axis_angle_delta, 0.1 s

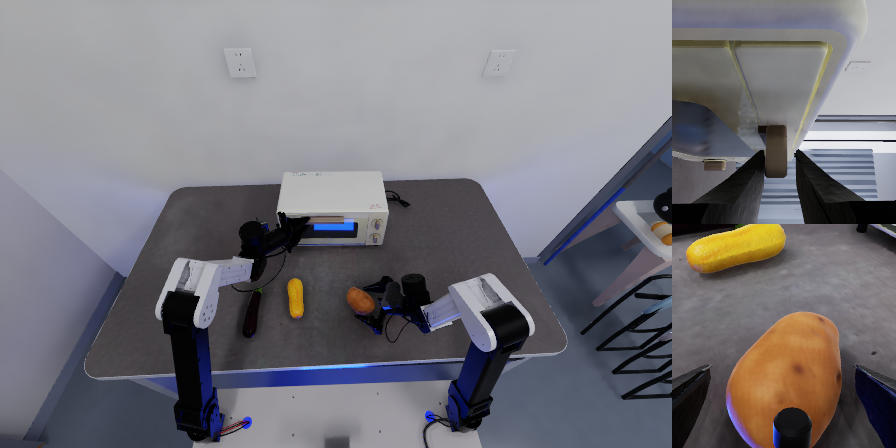R 301 -94 29, 33 83 -45, 92 -38 -3, 94. L 503 75 186, 59 -81 -1, 1 0 100, 20. Camera -83 3 848, 66 -2 -75, -4 -100 0

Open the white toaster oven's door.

right position: 0.3 -0.2 0.0; rotation: -0.03 -0.33 -0.94 1.1
left position: 0.2 0.1 -0.2; rotation: 0.00 0.02 1.00 0.6; gripper: 0.4
